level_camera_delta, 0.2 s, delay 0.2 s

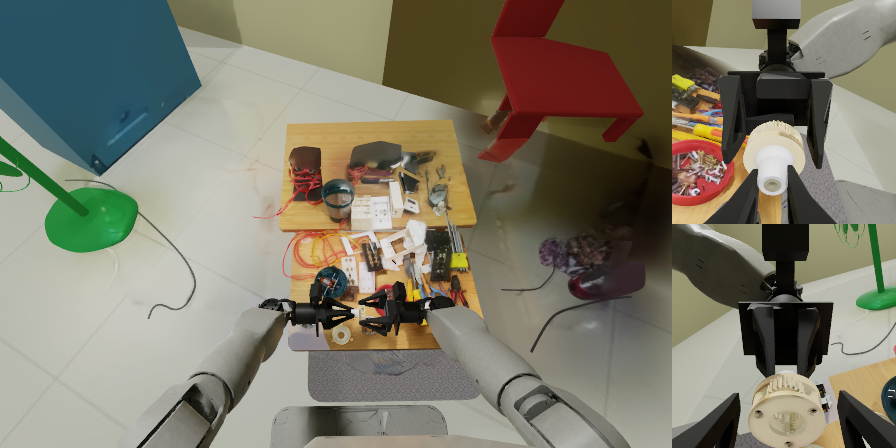R 67 894 244, -100 0 0, 0 34 94, 59. L 32 895 242, 100 1 1, 1 -34 -94, 17. Base. Camera 1059, -1 86 50, 100 1 0

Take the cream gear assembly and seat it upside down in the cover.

R500498499500498501502 L500500500500500500494
